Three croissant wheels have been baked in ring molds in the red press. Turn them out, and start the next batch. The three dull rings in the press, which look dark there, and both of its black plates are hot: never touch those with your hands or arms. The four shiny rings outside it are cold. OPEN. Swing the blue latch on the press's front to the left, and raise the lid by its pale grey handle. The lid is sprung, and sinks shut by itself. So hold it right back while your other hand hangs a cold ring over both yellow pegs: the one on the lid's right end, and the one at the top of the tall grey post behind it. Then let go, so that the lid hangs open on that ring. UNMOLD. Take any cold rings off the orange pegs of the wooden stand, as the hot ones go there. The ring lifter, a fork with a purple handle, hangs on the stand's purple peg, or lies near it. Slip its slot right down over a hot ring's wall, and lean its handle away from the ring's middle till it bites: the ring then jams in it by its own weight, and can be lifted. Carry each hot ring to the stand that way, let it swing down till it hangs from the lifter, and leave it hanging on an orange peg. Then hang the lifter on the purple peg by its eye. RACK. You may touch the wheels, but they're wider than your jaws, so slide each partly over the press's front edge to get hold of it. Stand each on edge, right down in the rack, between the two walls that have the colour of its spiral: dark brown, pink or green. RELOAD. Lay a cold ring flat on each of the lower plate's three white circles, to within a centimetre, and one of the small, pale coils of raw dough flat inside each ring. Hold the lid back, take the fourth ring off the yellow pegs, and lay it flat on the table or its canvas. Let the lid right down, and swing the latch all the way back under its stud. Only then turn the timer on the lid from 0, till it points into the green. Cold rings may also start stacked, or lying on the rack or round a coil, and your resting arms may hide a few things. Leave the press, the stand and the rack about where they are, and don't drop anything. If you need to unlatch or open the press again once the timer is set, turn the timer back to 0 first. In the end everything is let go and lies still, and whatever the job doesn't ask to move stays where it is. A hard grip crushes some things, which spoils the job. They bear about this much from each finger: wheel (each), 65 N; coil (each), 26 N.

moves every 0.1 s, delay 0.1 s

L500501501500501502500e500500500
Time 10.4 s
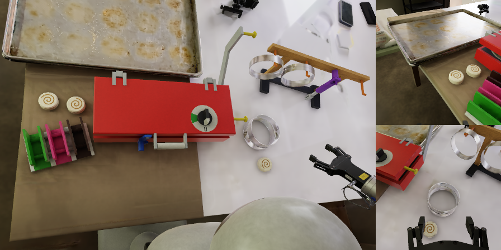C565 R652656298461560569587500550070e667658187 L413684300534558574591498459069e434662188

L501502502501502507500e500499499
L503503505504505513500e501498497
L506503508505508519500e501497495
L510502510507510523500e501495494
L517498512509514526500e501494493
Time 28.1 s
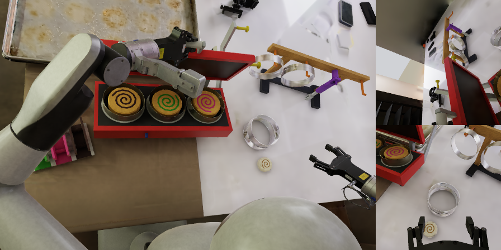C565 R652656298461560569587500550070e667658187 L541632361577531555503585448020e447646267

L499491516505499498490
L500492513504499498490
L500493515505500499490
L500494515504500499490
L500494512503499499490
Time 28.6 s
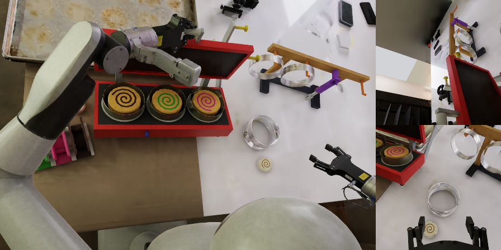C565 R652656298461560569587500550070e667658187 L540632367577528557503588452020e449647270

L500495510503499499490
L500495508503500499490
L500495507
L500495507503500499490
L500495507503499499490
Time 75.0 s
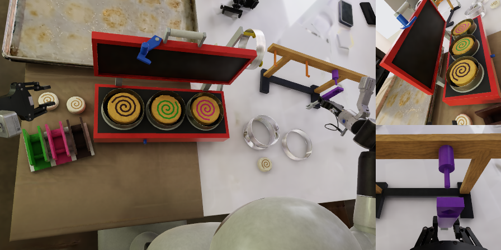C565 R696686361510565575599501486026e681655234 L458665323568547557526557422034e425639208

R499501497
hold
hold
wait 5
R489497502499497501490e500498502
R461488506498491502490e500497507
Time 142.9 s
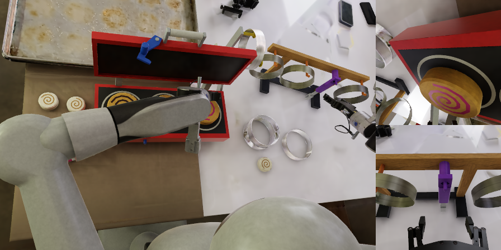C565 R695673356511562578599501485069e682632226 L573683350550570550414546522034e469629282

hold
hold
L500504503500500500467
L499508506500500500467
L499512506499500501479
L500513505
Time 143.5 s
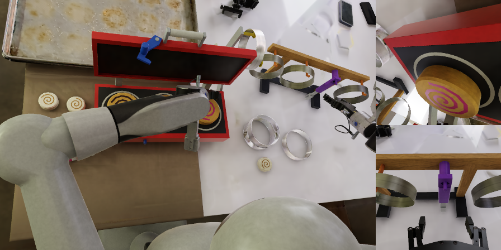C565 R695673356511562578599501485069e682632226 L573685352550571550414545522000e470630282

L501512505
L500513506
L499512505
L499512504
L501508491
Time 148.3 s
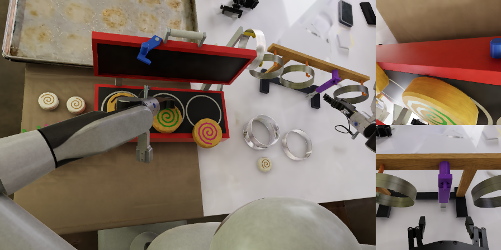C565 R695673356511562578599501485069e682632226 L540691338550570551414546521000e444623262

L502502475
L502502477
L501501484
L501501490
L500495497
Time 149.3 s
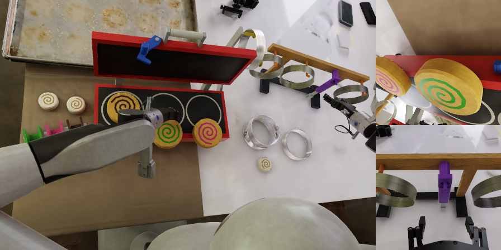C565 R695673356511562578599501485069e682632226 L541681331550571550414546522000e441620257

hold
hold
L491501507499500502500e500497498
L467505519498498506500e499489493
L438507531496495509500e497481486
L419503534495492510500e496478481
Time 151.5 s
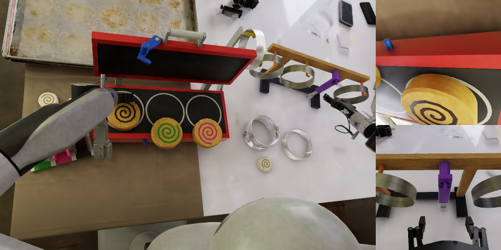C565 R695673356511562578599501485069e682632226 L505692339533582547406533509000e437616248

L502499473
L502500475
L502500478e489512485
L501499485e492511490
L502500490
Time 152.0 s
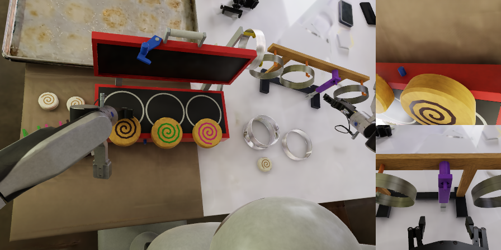C565 R695673356511562578599501485069e682632226 L506692327533582547406533509000e433619241

L501495496
L501489500
L500476504
L500467507
L500476507
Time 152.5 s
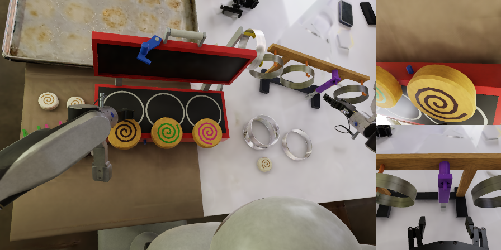C565 R695673356511562578599501485069e682632226 L506683328533582546406533509000e432618239

L500491504
hold
hold
L501500499500500498500e498502498
L502502495499499493500e493510491
L504504489498499485500e487520482
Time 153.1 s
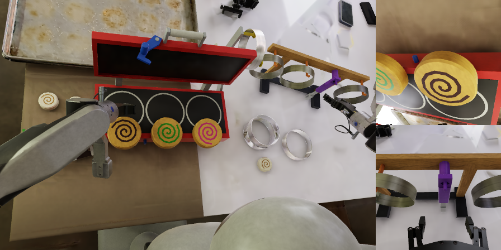C565 R695673356511562578599501485069e682632226 L506682328537581547408537509000e431620236

L506504483498499478500e484529471
L504502479498498473500e483535462
L501498476499497470500e486538454
L497492475500496469500e490538448
L494487475501494470500e496535446
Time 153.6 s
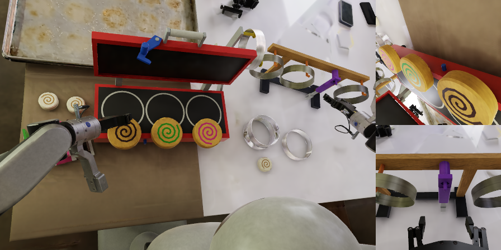C565 R695673356511562578599501485069e682632226 L509678317572548550441580508000e426636215

L490483476502493472500e502530446
L486483478503493475500e506525449
L487481482504494479500e509520456
L488484485504495484500e509514466
L492492490502497491500e507507479
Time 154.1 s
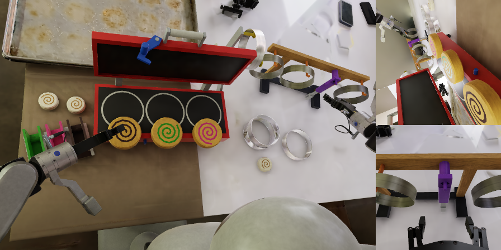C565 R695673356511562578599501485069e682632226 L503669307579515560473596511000e428647196

L497499495500498497500e503503491
L501500498
hold
hold
hold
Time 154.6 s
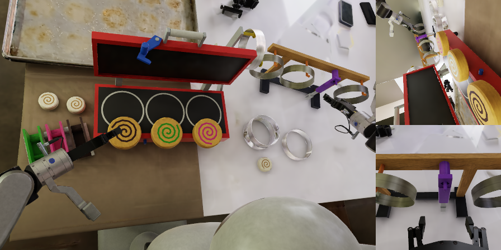C565 R695673356511562578599501485069e682632226 L503670306578514561475596510000e430648189

L498515493496499497500e502500495
L492547476487497490500e506500482
L490570459479495485500e510499473
L492560461481495487500e510498476
L496528480491497494500e505498488
L499507495
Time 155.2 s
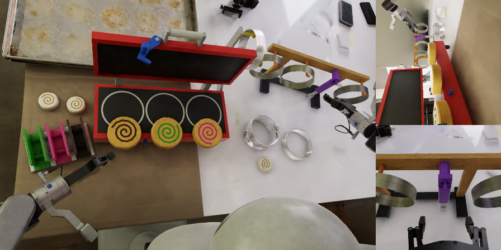C565 R695673356511562578599501485069e682632226 L501691293577513562492599488000e433648184

hold
hold
hold
L500500501500500500540
L501500503500500500540
L501500504500500500540e493489513
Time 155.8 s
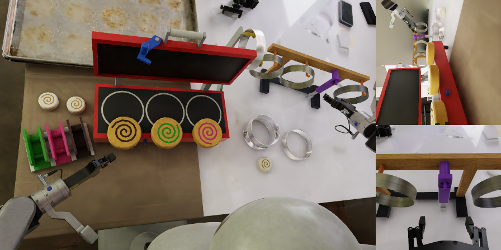C565 R695673356511562578599501485069e682632226 L501691293577514562492599488028e432647184

L501500505500500500540e492486515
L502503504499501501529
L502501506499501500516
L502500509500500500505
L502500511e494492517
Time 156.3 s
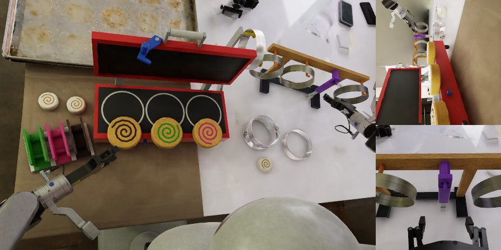C565 R695673356511562578599501485069e682632226 L502691297577513562493599488069e429643191

L503500511e494492519
L504501510
L502500506
L501500506
L501500508
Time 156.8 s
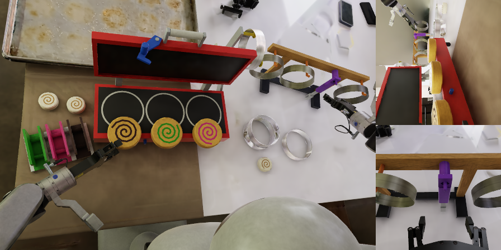C565 R695673356511562578599501485069e682632226 L503691301577513562493599488069e427642196

L501500508
L500500505
L500500505
L501499506
L501499506
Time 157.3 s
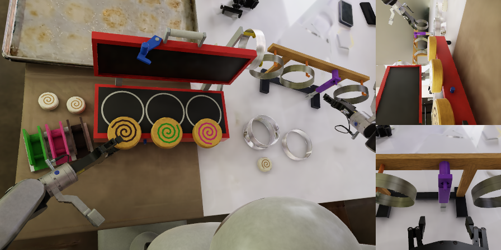C565 R695673356511562578599501485069e682632226 L504690303577513562493599488069e427642199

L501500506
L500500505
L500500503
L499500502
hold
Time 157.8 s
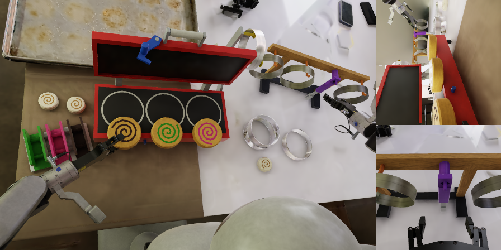C565 R696673356511562578599501485069e682632226 L504690304577514562492599488069e426642201

hold
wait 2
L500498500500500500460
L500498500500500500460
L500498499500500500460
L501498499500500500461
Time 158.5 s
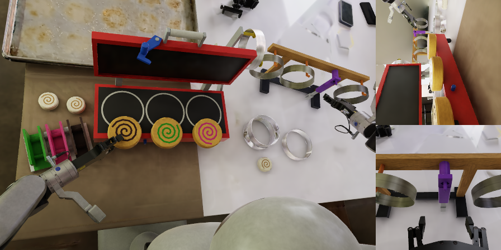C565 R696673356511562578599501485069e682632226 L504690305577514563492599488028e426642201

L501497499500500500473
L501497500500500500474
L501497500500501499474
L501498499
L500494500
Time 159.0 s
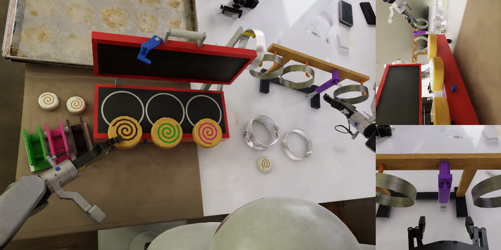C565 R696673356511562578599501485069e682632226 L504690305577514562492599487028e427642199

L500490499
L501483498
L500478497
L500476497
L499476498
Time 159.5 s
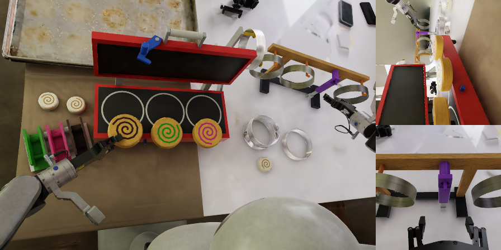C565 R696673356511562578599501485069e682632226 L503681304577514562492599487028e428642195

L500485498
L500494499
hold
hold
hold
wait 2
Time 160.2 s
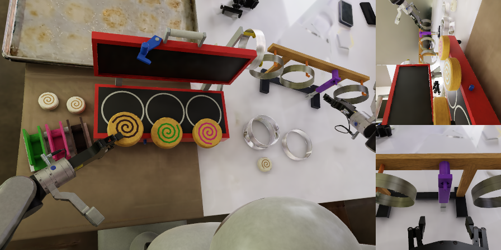C565 R696673356511562578599501485069e682632226 L503678303577514562493599487027e429643193

hold
L501500501500500501490e500500501
L504500503500501503490e499501504
L507500507500503505490e497502510
L509501510499504508490e496502516
L509501512499504511490e495501519
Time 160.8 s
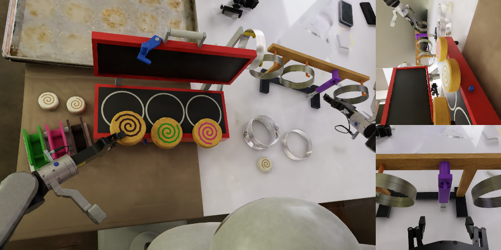C565 R696673356511562578599501485069e682632226 L506679306578520559485598486027e428643196

L509499513499505514490e495499522
L507498514499505516490e495496526
L504496514500505518490e496493527
L501494514500505520490e497489528
L497492514500504522490e498486528
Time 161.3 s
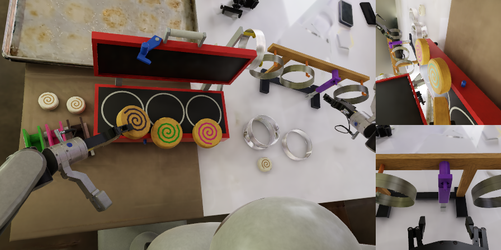C565 R696673356511562578599501485069e682632226 L508678312573546551454588485027e425640208

L493491512500503523490e500482525
L488486511501502522490e501478522
L483481511502501522490e502474517
L480479510503499522490e503474514
L479479507503498521490e504476510
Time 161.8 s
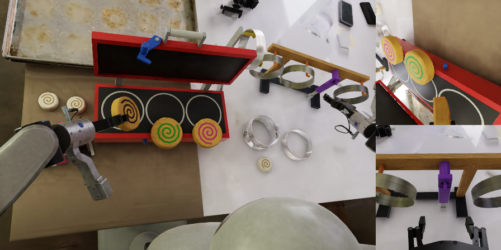C565 R696673356511562578599501485069e682632226 L501673316549573548423562485027e426631218

L479481505502498518490e504479507
L481483504502497514490e504482504
L486486503502497510490e503486502
L491491502501498506490e502492502
L496497501e501497501
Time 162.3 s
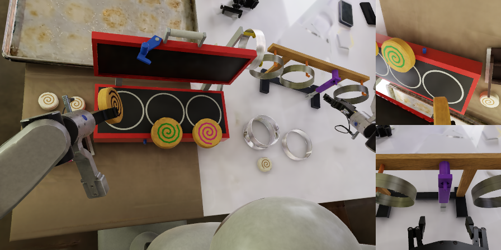C565 R696673356511562578599501485069e682632226 L493666317529581551411543483027e427622221

L498499502
hold
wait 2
L496505498498499504490e502493503
L488517490491497512490e507478509
L475526480485493522490e515462513
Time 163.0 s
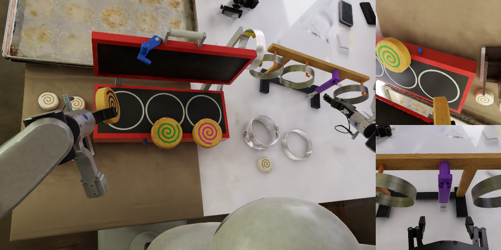C565 R696673356511562578599501485069e682632226 L491669315522586546409535479027e429617222

L462525474483490528490e521454513
L458516472485490527490e522457508
L468507480490493519490e517471503
L486501492496497508490e508487500
L496500498
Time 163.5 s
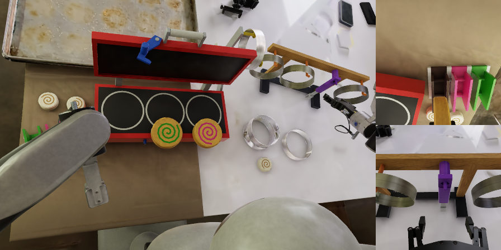C565 R696673356511562578599501485069e682632226 L476676304484595525407495463027e436602227

hold
hold
hold
L499506500
L500511500501501500490
L501517498e490519506
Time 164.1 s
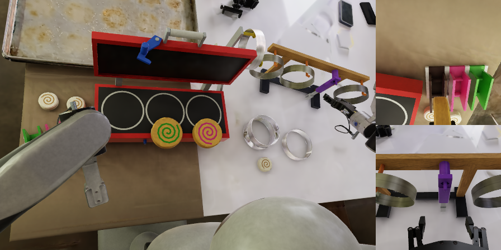C565 R696673356511562578599501485069e682632226 L475678304484595527407495463027e436604228

L501519498e489523508
L503520498
L502517498
L501512498
L500510498e494515504
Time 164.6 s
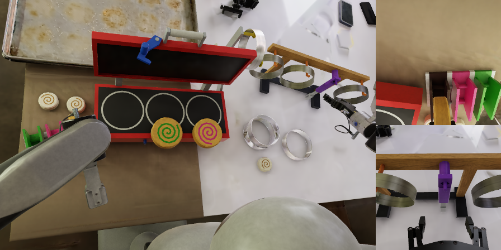C565 R696673356511562578599501485069e682632226 L475685304484595527407495463027e433609230

L501509499e494516505
L502509499
L501508499
L501506499
L501506498
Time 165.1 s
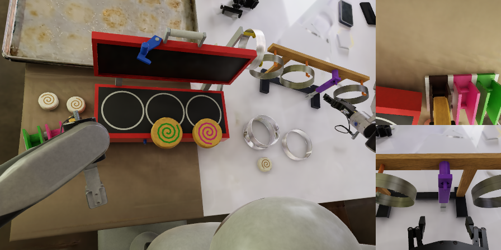C565 R696673356511562578599501485069e682632226 L475689304484595526407495463027e432613231

L501506499
L500506499
L500504499
L501503499
L501502499
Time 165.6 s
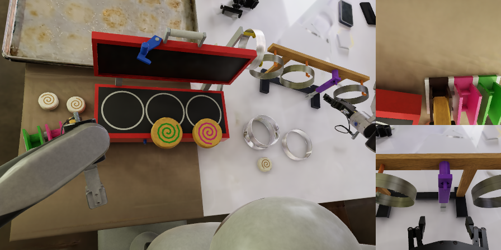C565 R696673356511562578599501485069e682632226 L475690304484595526407495463027e432613231

hold
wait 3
L500500499499500500540
L500499500499500500540
L500498500500500500538
L499498500500500500519
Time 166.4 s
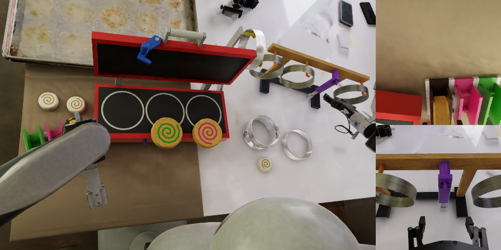C565 R696673356511562578599501485069e682632226 L476691304484595526407495463064e432613231

L500499500500500500506
hold
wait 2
L505499493499502496500e496505494
L518498476495505488500e490516480
L535495458492510479500e484530468
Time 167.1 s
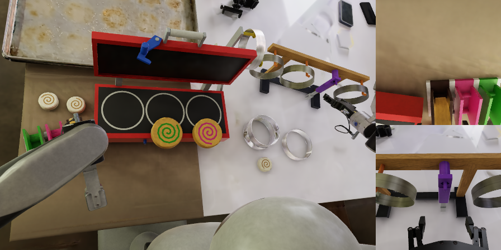C565 R696673356511562578599501485069e682632226 L479691299493597522406501467069e430617227

L545488452493515474500e484539463
L545483457496515474500e488540467
L531486472499510482500e494530478
L513493490500504493500e498513491
L503498498
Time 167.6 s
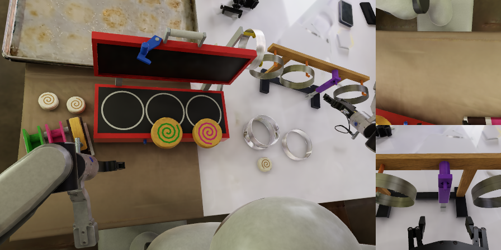C565 R696673356511562578599501485069e682632226 L497685282530594514407532485069e425631215

hold
hold
hold
L501501500e500502499
L504502501500500498500e500503500
L508505502500499495500e500503500
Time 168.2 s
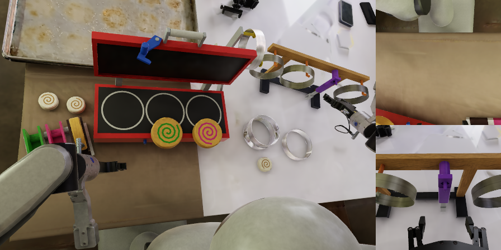C565 R696673356511562578599501485069e682632226 L498685282531594514407533485069e425632215

L513506504500498493500e500503501
L516507505499498492500e500503503
L519508505499498491500e500504505
L521509507499497489500e500504504
L523510508499497487500e500505504
